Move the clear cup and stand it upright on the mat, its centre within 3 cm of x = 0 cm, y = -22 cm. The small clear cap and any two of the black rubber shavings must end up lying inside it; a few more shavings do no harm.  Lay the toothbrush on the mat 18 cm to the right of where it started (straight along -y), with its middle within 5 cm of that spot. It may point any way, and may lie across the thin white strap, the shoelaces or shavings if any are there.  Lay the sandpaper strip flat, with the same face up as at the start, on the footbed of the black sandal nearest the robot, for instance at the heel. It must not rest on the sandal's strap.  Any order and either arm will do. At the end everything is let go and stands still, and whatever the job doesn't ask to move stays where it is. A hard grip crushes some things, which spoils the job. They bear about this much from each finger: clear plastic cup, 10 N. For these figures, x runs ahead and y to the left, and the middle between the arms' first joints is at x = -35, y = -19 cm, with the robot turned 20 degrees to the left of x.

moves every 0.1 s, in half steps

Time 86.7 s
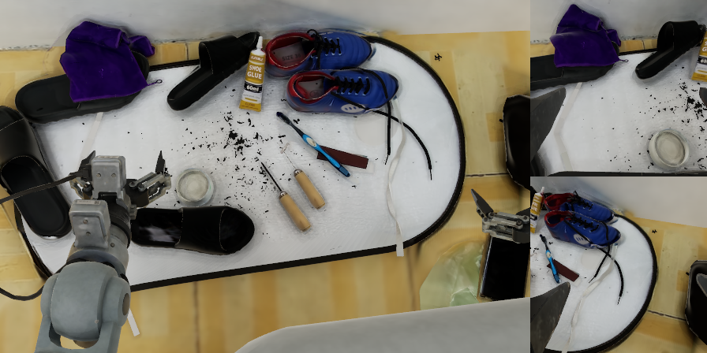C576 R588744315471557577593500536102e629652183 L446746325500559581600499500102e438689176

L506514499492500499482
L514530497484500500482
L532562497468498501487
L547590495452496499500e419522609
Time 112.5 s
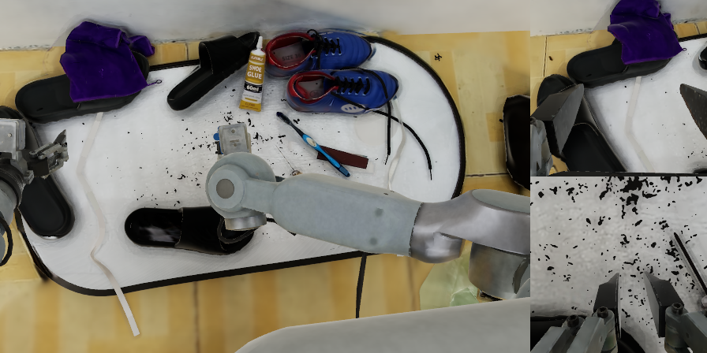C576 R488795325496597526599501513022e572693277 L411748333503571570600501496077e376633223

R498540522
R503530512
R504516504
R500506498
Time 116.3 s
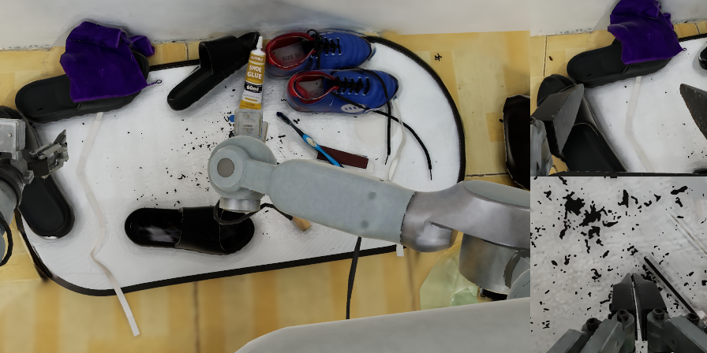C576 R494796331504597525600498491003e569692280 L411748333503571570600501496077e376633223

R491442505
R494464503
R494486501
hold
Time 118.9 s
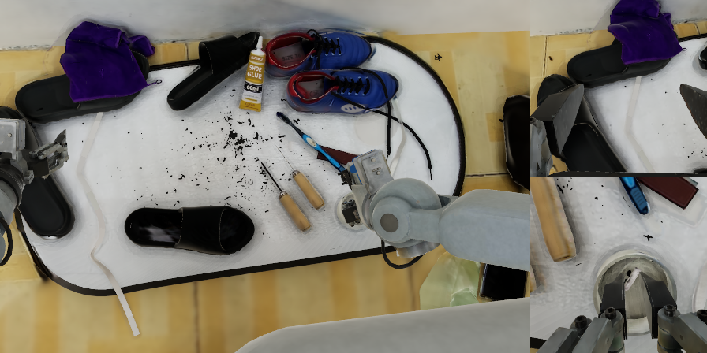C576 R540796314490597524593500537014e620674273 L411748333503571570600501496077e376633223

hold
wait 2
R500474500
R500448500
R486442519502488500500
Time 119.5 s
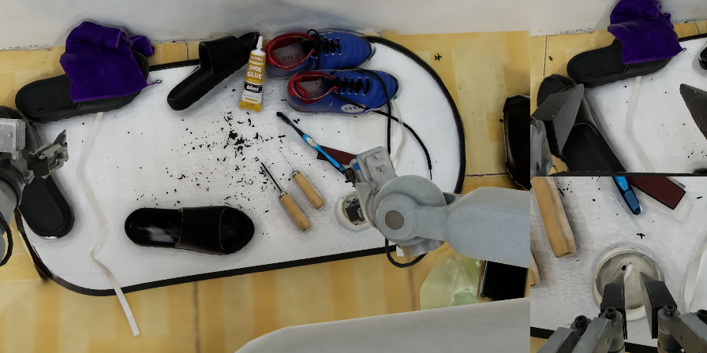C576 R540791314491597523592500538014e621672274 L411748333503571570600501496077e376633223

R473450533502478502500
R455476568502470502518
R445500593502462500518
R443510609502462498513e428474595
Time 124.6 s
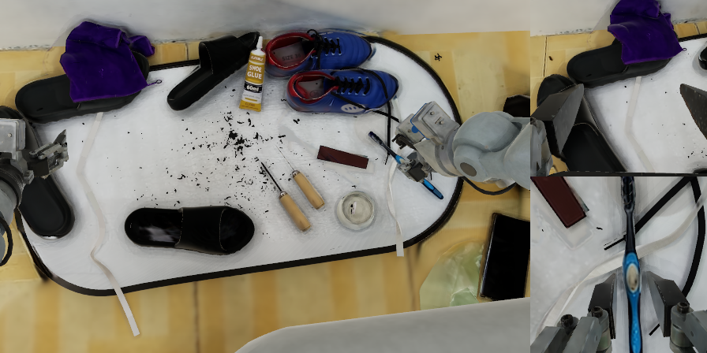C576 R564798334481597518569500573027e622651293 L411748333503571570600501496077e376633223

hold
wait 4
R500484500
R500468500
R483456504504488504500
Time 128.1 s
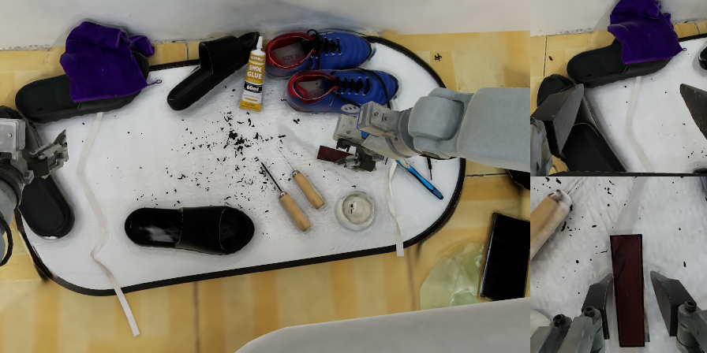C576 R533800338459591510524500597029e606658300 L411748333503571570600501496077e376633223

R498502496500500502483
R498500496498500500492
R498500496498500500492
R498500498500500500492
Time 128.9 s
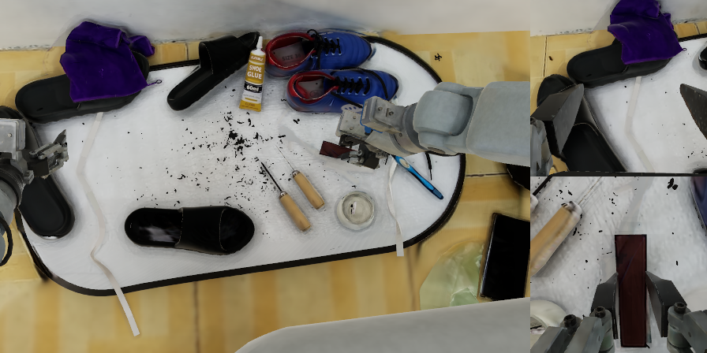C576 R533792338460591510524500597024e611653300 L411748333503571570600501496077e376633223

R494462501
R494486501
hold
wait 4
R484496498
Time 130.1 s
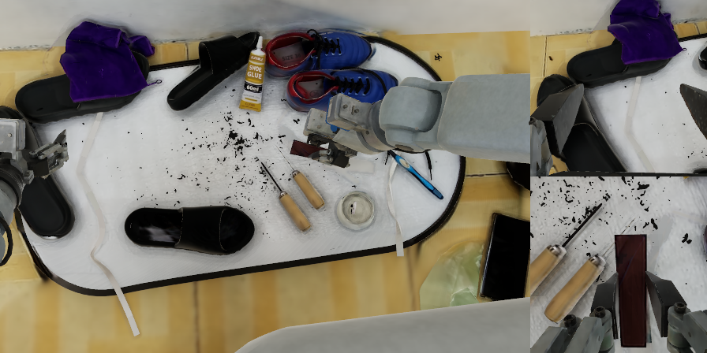C576 R516787336459591509521500598024e604654304 L411748333503571570600501496077e376633223

R369488481500492500490e434536514
R367488483500492500490e429538511
R371490483500494502490
R371488487500494502490
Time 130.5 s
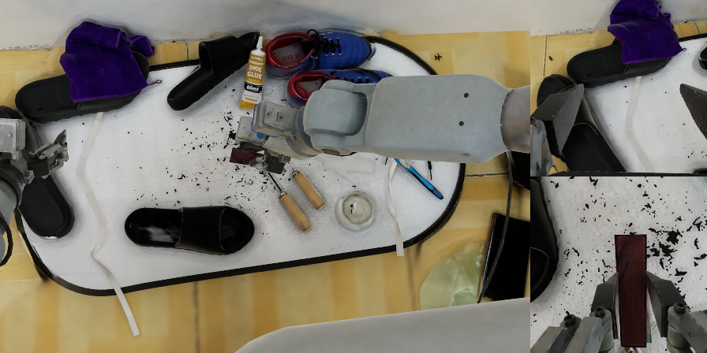C576 R489784332458591506515500599024e588660307 L411748333503571570600501496077e376633223

R373490486500494500490
R373490488500494500490
R373492488500494500490
R377492484500494500490
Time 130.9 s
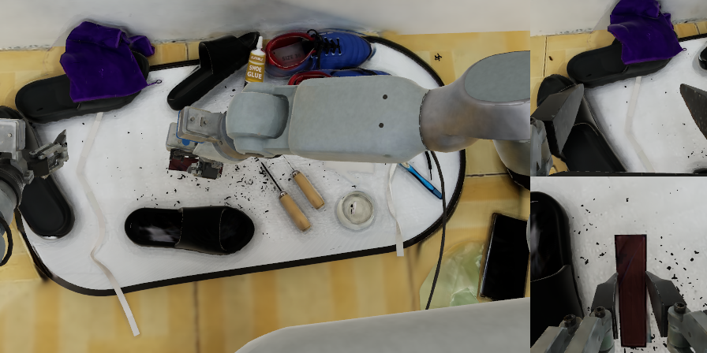C576 R462782328458591504510500600024e568664308 L411748333503571570600501496077e376633223

R379492480500494500490
R409498447
R436502415500498500490
R468510390
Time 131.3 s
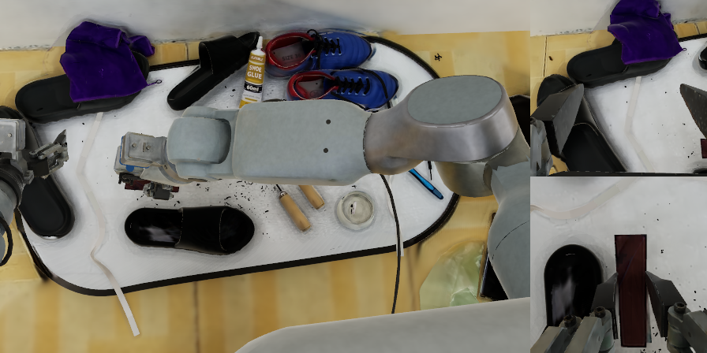C576 R445781317459591504506498600024e556669303 L411748333503571570600501496077e376633223

R478508379
R502526420
R516546455
R527556491
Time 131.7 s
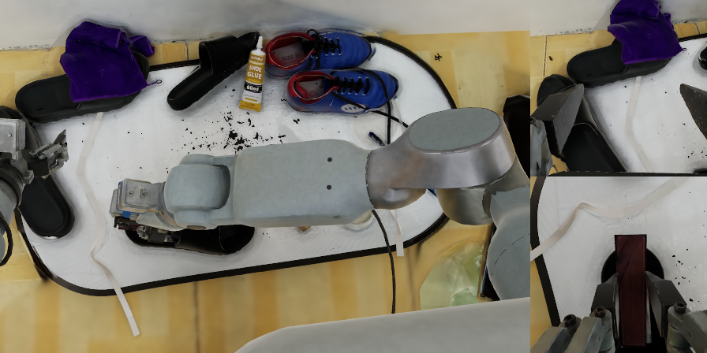C576 R445787302457590502506500600024e557677297 L411748333503571570600501496077e376633223

R530560499
R522544502
R514530499
R504514498500500500514e492496503
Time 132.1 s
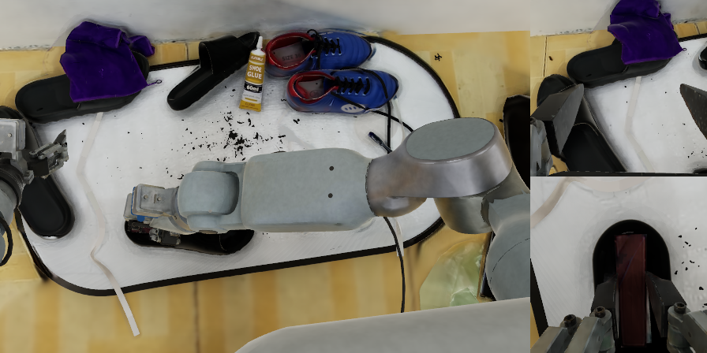C576 R448794302457590502507501600025e557678296 L411748333503571570600501496077e376633223

R504508498500500500509e493494505
R504504504502500498506
R504502504
hold
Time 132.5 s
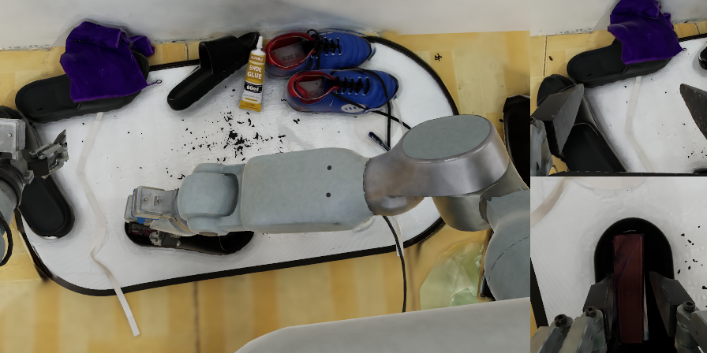C576 R448794302458591503507500600032e557678296 L411748333503571570600501496077e376633223

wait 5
R498486500
R496470498
R490442497499502506500
R488426499501506510500
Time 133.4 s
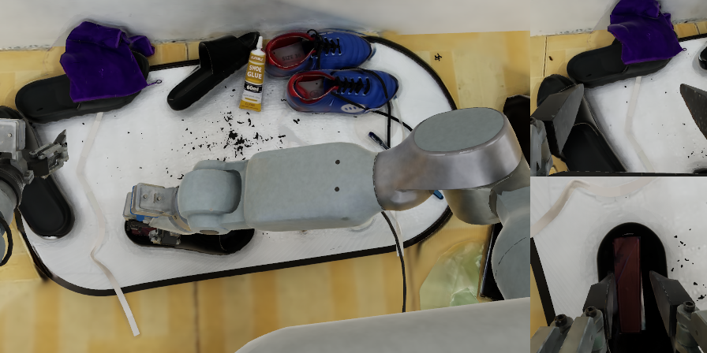C576 R449788303457590504509500600032e561676298 L411748333503571570600501496077e376633223

R495404506501510514500
R495386506500510518500e566470527
R506390519502510518538e565462530
R514402525502508516538
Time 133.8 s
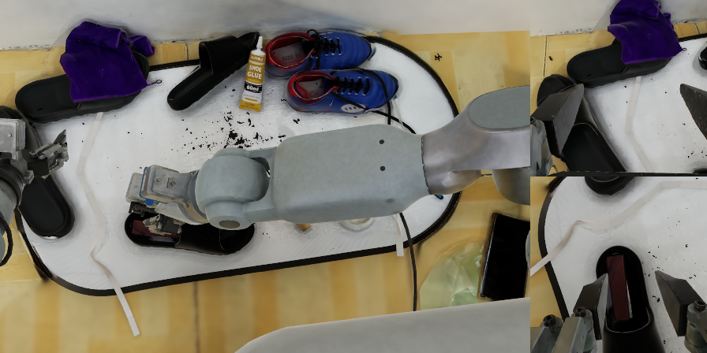C576 R451768306449585509517500599051e573671303 L411748333503571570600501496077e376633223

R514434517501506510528
R503454510501504508510
R498476500e504474518
R498490502e494476518
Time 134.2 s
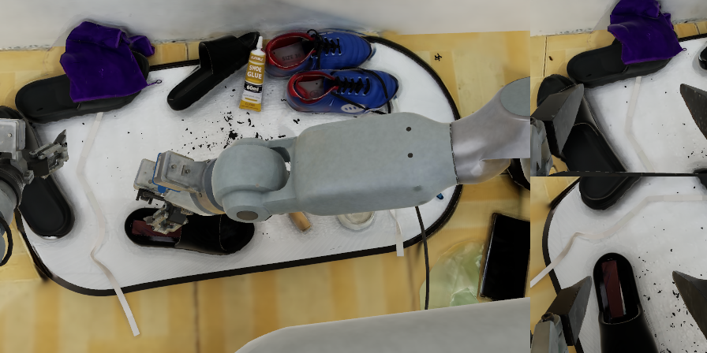C576 R453761309445583511520501598070e579667305 L411748333503571570600501496077e376633223

R498496502
R496498496
R496498496
R496498498
R496498498
hold
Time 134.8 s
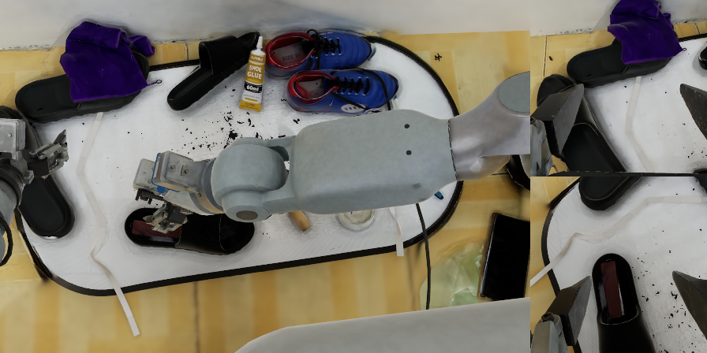C576 R452761309445583511520500598070e578666305 L411748333503571570600501496077e376633223

hold
hold
hold
hold
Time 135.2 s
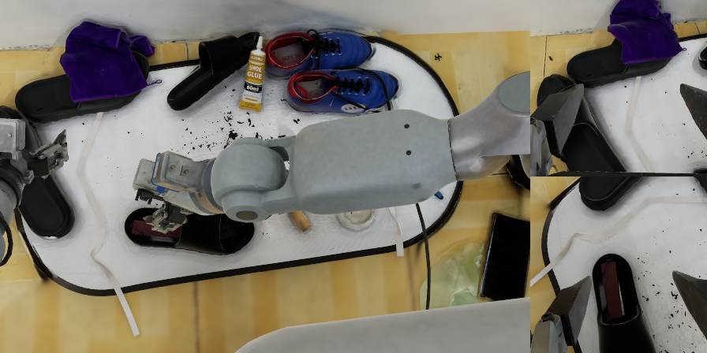C576 R452761309445583511520500598070e578666305 L411748333503571570600501496077e376633223

hold
hold
hold
hold
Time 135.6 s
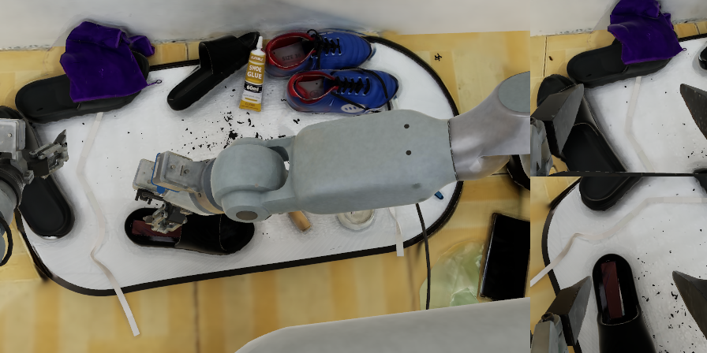C576 R452761309445583511520500598070e578666305 L411748333503571570600501496077e376633223

hold
hold
hold
hold
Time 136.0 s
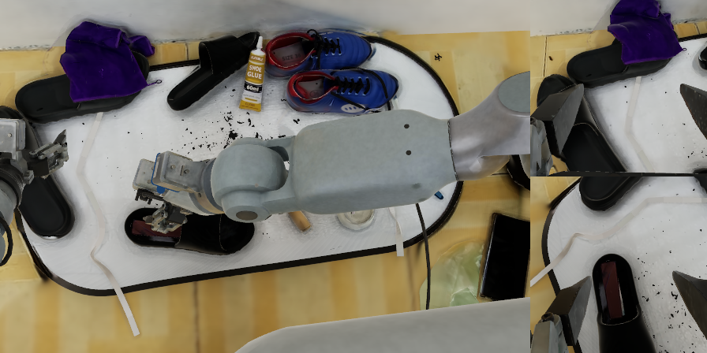C576 R452761309445583511520500598070e578666305 L411748333503571570600501496077e376633223

done
